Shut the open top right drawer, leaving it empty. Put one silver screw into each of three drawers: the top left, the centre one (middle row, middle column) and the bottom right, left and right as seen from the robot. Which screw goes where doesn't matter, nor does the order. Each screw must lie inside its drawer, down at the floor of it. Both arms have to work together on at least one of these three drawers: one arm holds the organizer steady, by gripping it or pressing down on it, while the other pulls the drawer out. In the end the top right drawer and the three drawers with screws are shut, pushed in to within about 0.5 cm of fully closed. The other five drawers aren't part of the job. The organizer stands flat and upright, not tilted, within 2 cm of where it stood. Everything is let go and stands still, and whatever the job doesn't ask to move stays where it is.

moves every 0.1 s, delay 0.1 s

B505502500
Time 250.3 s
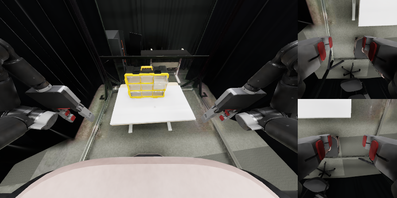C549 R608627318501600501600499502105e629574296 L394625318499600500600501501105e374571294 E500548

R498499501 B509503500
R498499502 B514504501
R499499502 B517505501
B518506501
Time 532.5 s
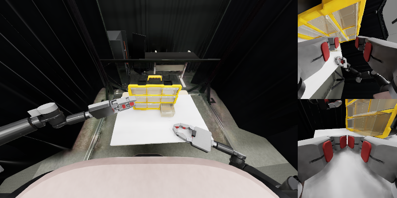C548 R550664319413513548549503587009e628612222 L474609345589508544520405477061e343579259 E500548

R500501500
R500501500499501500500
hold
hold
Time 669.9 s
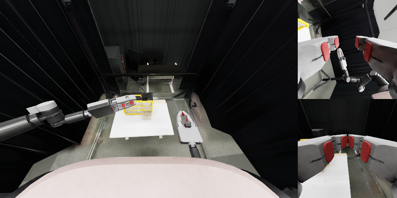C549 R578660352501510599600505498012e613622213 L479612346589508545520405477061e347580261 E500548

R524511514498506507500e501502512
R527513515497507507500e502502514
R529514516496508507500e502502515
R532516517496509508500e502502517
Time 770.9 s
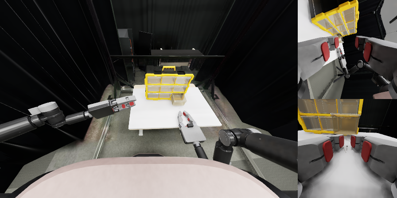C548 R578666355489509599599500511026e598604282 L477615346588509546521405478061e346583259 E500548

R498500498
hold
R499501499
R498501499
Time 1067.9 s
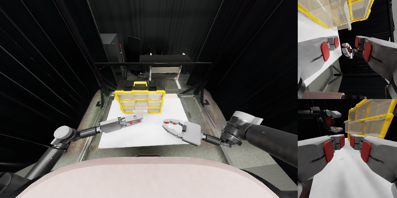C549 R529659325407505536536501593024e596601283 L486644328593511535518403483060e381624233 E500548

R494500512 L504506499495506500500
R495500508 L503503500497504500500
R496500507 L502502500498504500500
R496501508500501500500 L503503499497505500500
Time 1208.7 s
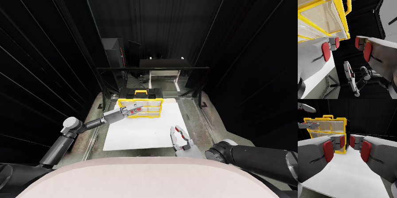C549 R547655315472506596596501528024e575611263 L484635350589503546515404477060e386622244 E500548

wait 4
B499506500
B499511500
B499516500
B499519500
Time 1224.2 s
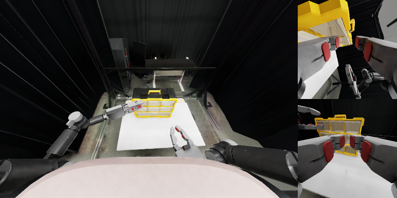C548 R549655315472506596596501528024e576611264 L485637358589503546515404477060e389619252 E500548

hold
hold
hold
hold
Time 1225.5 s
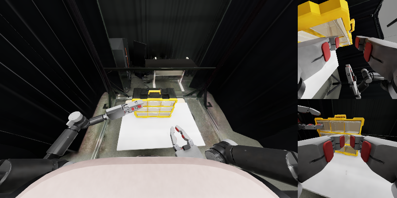C548 R549655315472506596596501528024e576611264 L485637358589503546515404477060e389619252 E500548

hold
hold
hold
hold
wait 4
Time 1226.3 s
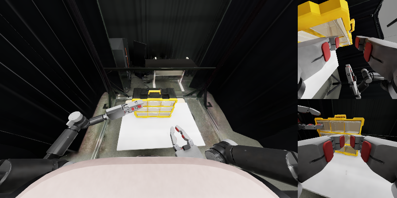C548 R549655315472506596596501528023e576611264 L485637358589503546515404477060e389619252 E500548

hold
hold
hold
hold
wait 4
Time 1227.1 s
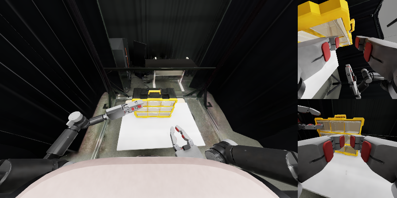C548 R549655315472506596596501528024e576611264 L485637358589503546515404477060e389619252 E500548

hold
hold
L501499503
L501499505
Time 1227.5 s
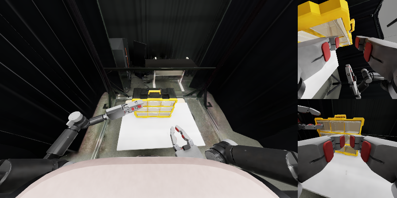C548 R549655315472506596596501528024e576611264 L485637358589503546515404477060e389619252 E500548

L501499504
L501498504
L501498504
L501498503
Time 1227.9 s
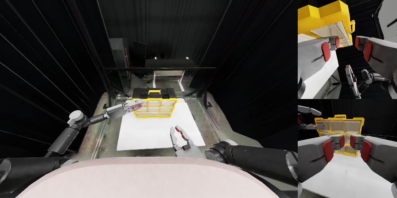C548 R549655315472506596596501528024e576611264 L486636360589503546515404477060e390618254 E500548

L500497501
L500495500
L500494500
L500494500
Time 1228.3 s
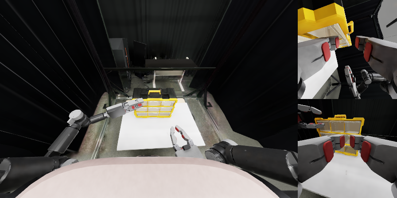C548 R549655315472506596596501528024e576611264 L486634361589503546515404477060e390618255 E500548

L500494500
L500494500
L500493500
L501493500
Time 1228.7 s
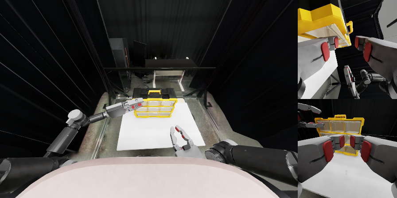C548 R549655315472506596596501528024e576611264 L486633360589504546515404478060e389618254 E500548

L501496500
hold
hold
hold
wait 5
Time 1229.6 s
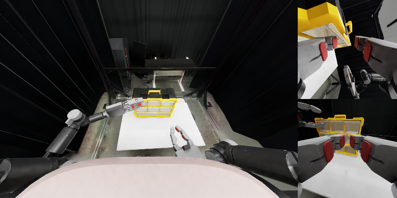C548 R549655315472506596596501528024e576611264 L486632360589504546516404478061e389618254 E500548

hold
hold
hold
hold
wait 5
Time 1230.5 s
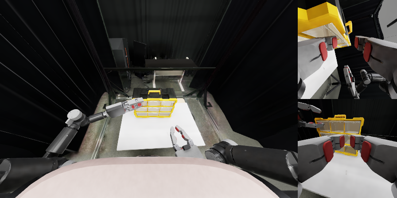C548 R549655315472506596596501528024e576611264 L486632360589504546516404478061e389618254 E500548

hold
hold
hold
hold
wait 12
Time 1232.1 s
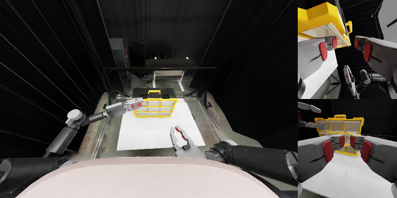C548 R549655315472506596596501528024e576611264 L486632360589504546516404478061e389618254 E500548

hold
hold
hold
hold
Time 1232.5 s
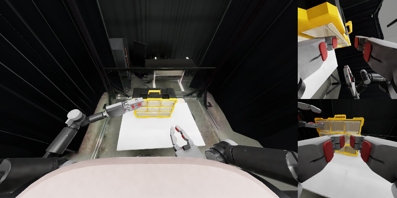C548 R549655315472506596596501528024e576611264 L486632360589504546516404478061e389618254 E500548

hold
hold
hold
hold
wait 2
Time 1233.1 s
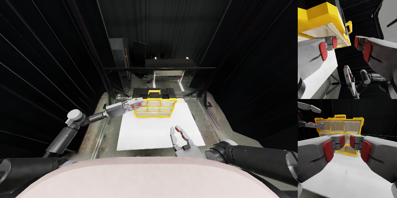C548 R549655315472506596596501528024e576611264 L486632360589504546516404478061e389618254 E500548

hold
hold
hold
hold
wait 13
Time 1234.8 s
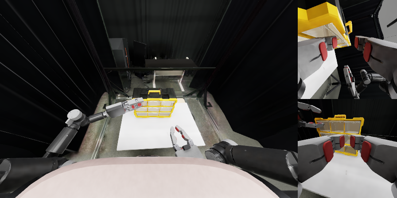C548 R549655315472506596596501528024e576611264 L486632360589504546516404478061e389618254 E500548

hold
hold
hold
hold
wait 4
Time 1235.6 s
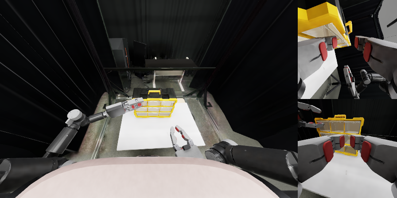C548 R549655315472506596596501528024e576611264 L486632360589504546516404478061e389618254 E500548

hold
hold
hold
hold
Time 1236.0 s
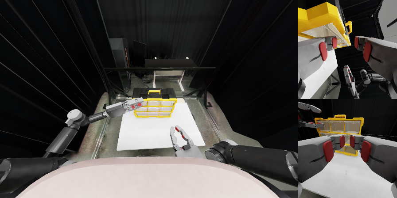C548 R549655315472506596596501528024e576611264 L486632360589504546516404478061e389618254 E500548

hold
L499499499
L499499497
L500500497
L500500497
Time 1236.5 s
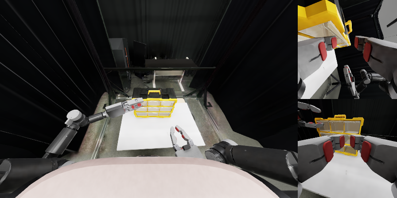C548 R549655315472506596596501528023e576611264 L486632360589504546516404478060e388618253 E500548

L500499497
L500500497
hold
L500500499
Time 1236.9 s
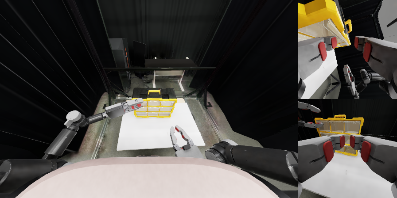C548 R549655315472506596596501528024e576611264 L486632359589504546515404478060e388619252 E500548

L500499498
L500499497
L500500497
L500500498
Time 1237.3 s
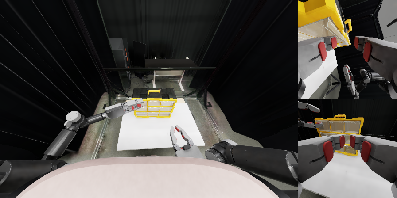C548 R549655315472506596596501528024e576611264 L486632358589504546515404478061e388619251 E500548

L500500498
L500499498
L500499498
hold
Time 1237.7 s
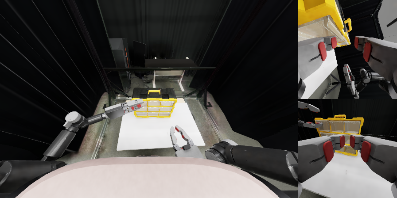C548 R549655315472506596596501528024e576611264 L486632357589504546515404478061e388619250 E500548

hold
hold
hold
hold
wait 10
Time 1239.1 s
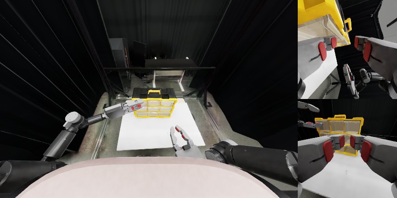C548 R549655315472506596596501528024e576611264 L486632357589504546515404478061e388619250 E500548

hold
L500500494
L500501488
L500501488
L500500488
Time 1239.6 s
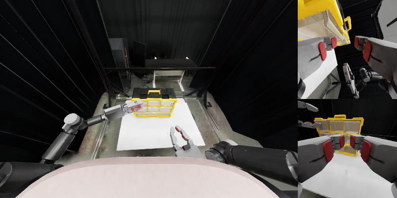C548 R549655315472506596596501528024e576611264 L486632354589504546516404478060e388620247 E500548

L500500486
L500501485
L500501488
L500500489
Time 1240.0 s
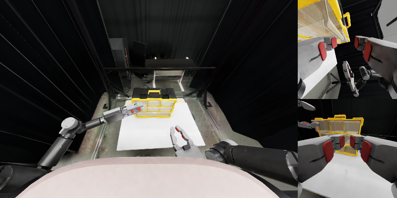C548 R549655315472506596596501528023e576611264 L486632349589503546515404477060e387621242 E500548

L500500489
L501500489
L501500490
L500500491
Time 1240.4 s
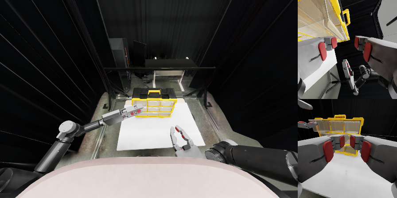C548 R549655315472506596596501528024e576611264 L486632344589504546516404477060e387622237 E500548

L500500494
L500500494
L500500494
L500499494
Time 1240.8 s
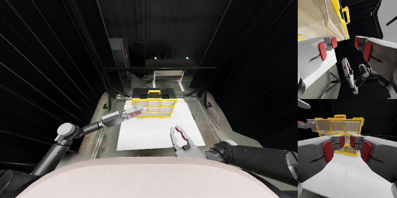C548 R549655315472506596596501528023e576611264 L486632341589503546515404477060e387622234 E500548

L500500494
L500500495
L500500495
L500500496
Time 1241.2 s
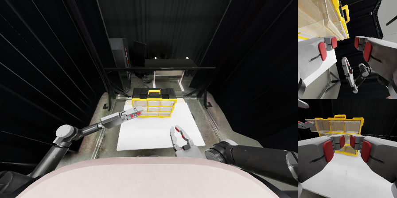C548 R549655315472506596596501528024e576611264 L486632339589503546515404478060e386622232 E500548

L500500496
L500500496
L500500497
L500500498
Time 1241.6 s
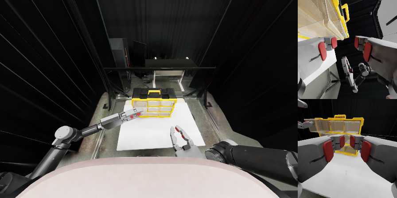C548 R549655315472506596596501528023e576611264 L486632338589503546515404478060e386622231 E500548

L500500498
L500500498
L500500497
L500500497
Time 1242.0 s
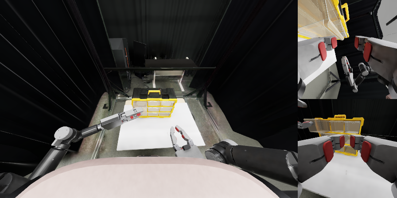C548 R549655315472506596596501528024e576611264 L486632337589503546515404478060e386622230 E500548

L500500497
L500499498
L500499498
L500500497
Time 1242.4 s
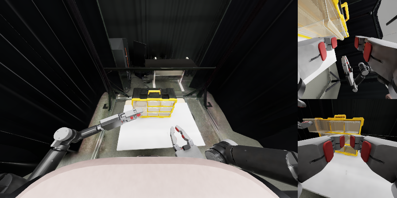C548 R549655315472506596596501528023e576611264 L486632336589503546515404478060e386622229 E500548

L500500497
L500500497
hold
hold
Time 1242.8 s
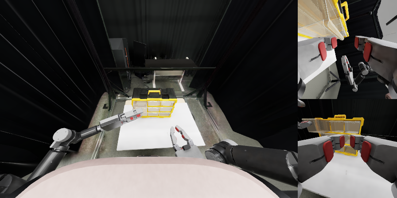C548 R549655315472506596596501528024e576611264 L486632335589503546515404478060e386622228 E500548

hold
hold
hold
hold
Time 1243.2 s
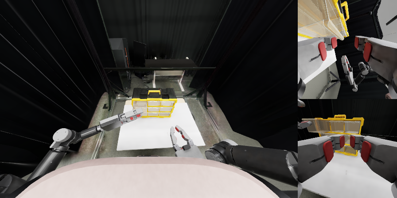C548 R549655315472506596596501528023e576611264 L486632335589503546515404478060e386622228 E500548

hold
hold
hold
hold
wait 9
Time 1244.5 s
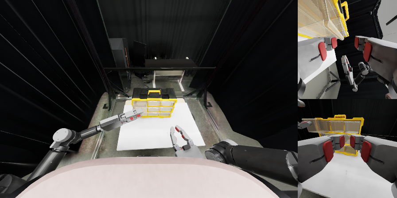C548 R549655315472506596596501528024e576611264 L486632335589503546515404478060e386622228 E500548

hold
hold
hold
hold
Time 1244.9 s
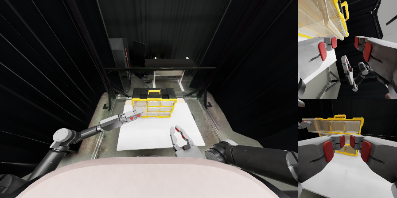C548 R549655315472506596596501528024e576611264 L486632335589503546515404478060e386622228 E500548

hold
hold
hold
hold
hold
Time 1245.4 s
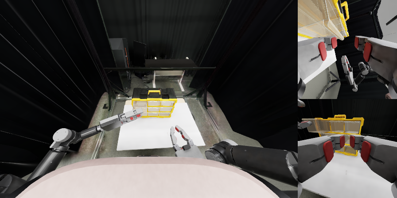C548 R549655315472506596596501528023e576611264 L486632335589503546515404478060e386622228 E500548

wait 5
L500505501
L500510501
L500512501
L500512500
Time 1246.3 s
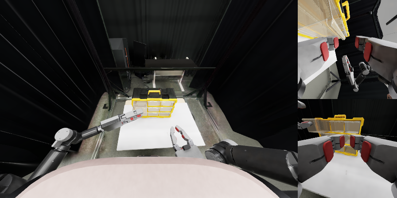C548 R549655315472506596596501528024e576611264 L487634335589503546515404477060e387622228 E500548

L500508494
L500503488
L501502488
L503502488
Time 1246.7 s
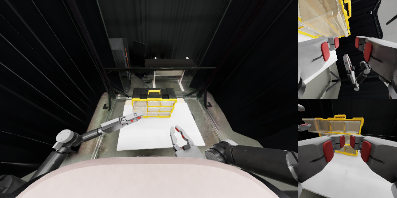C548 R549655315472506596596501528023e576611264 L487637332589503546515404477060e388622226 E500548

L505502488498501500500
L506503488498502500500
L509504492498503501500
L511505496496504501500
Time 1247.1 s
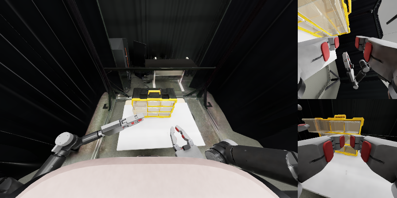C548 R549655315472506596596501528024e576611264 L489638328590504544515403479060e388622224 E500548

L513504496496505500500
L513504496497505500500
L508502498498504501500
L508503498497504501500
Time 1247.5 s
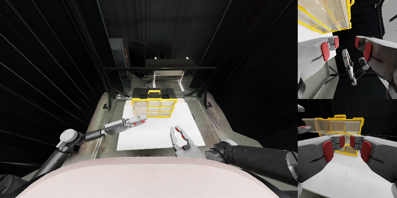C548 R549655315472506596596501528023e576611264 L494640326592506538514403482060e387623229 E500548

L511504497497504500500
L513504496497505500500
L512505497496505501500
L508503498497503501500
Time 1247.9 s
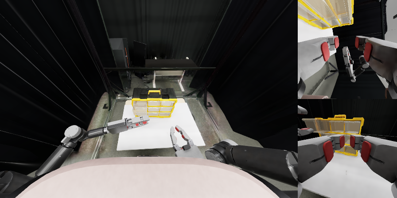C548 R549655315472506596596501528024e576611264 L500642324595509530513402487060e387622235 E500548

L509503498498503500500
L512504497497504500500
L513503497496505501500
L512504496496505501500
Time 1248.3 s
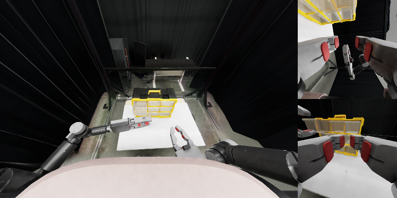C548 R549655315472506596596501528023e576611264 L503644323596511525514401490060e388622240 E500548

L508503498498504500500
L508502499498503500500
L510503498497503501500e508498511
L510503497497504501500
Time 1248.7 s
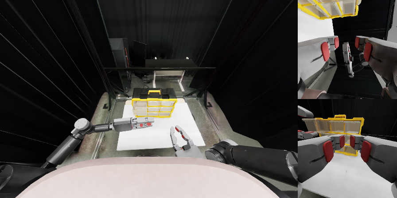C548 R549655315472506596596501528024e576611264 L508645322597512519514401493060e389621246 E500548

L509502498498503500500
L507502499498503500500
L507502498498503500500
L505501499
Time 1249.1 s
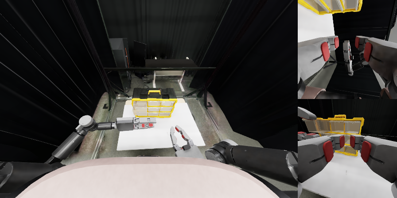C548 R549655315472506596596501528023e576611264 L511647321598514514514401496060e392620250 E500548

L505501499498502500500
L505502499498502500500
L505501499499502500500
L504501499499502501500
